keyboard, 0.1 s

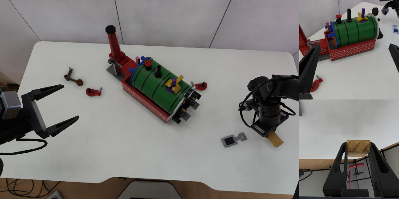R 427 680 160, 42 86 -29, 80 -20 57, 29. L -213 454 182, 84 14 52, 53 1 -85, 97. Camera 729, 0 92 39, 100 0 0

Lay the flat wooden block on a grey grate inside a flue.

R> a4 r3 w1 i3 e4 x29
